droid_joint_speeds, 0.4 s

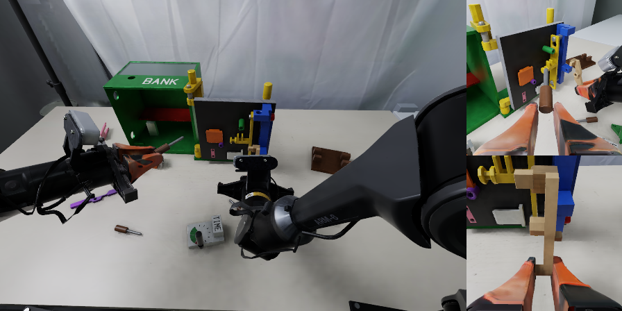R joints 62 115 -44 82 -52 -27, 324 -65 70, 88 -6 -48, -8 -100 -2, 15. L joints 10 79 -19 69 -57 -37, 279 145 195, 63 -73 -27, -76 -65 -2, 13. Camera -14 -12 481, 72 0 -70, 0 -100 0

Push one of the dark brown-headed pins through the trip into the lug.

[-0.08, 0.04, -0.05, -0.07, 0.03, 0.01, 1.00, 0.00, 0.00, 0.00, 0.00, 0.00, 0.00, 1.00]
